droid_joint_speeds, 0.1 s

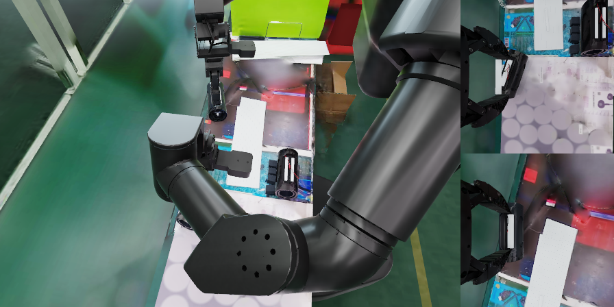R joints -40 -40 59 -78 75 -65 49, 364 -232 64, 0 0 -100, -22 98 0, 84. L joints -44 46 -70 -94 -51 -42 -68, 342 177 108, 1 -1 -100, 2 100 -1, 79. Camera 213 518 828, 8 -55 -83, -99 -12 -1

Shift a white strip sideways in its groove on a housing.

[0.00, -0.06, -0.03, -0.13, -0.19, -0.02, 0.18, 0.20, 0.00, 0.00, 0.00, 0.00, 0.00, 0.00, 0.00, 0.35]
